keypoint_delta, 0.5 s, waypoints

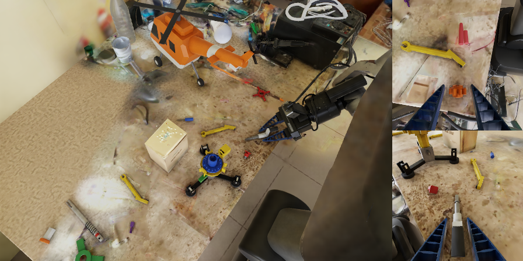R 231 721 380, -81 56 -20, -24 -1 97, 33. L -161 715 -127, 20 86 47, 91 1 -42, 43. Camera 733, 0 88 48, 100 0 0

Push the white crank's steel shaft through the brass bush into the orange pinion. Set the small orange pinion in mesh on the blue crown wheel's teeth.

R497500499493502532509502469 L500501501459501517538502481
